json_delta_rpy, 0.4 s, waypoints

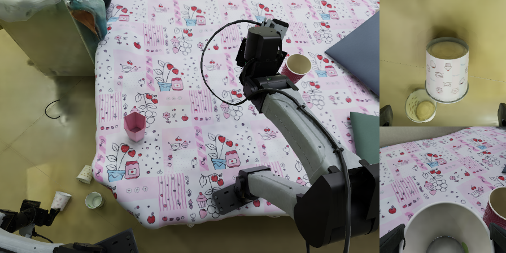R 331 -393 703, 62 -70 -36, -74 -68 4, 72. L 273 480 115, 28 -26 -92, 64 77 -2, 91. Camera 5 19 1161, 35 -23 -91, -39 -92 8

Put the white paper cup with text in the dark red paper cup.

{"right": {"position": {"x": -5.2, "y": -8.7, "z": 1.3}, "rotation": {"roll": -1.5, "pitch": 0.2, "yaw": -0.1}, "grip": 0.71}, "left": {"position": {"x": 0.1, "y": -0.5, "z": -0.3}, "rotation": {"roll": -0.1, "pitch": 0.0, "yaw": -0.1}, "grip": 0.94}}
